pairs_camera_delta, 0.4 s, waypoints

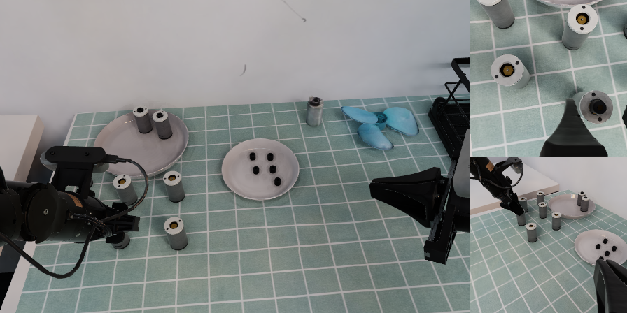R 172 38 459, -80 -11 60, 51 -65 56, 0. L -193 101 597, 10 23 97, 99 5 -12, 43. Camera 566, -5 -67 -74

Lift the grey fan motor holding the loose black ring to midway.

L: position x=+1 y=+17 z=+24 rotation rx=+20.7 ry=+1.5 rz=-1.6 grip=+1
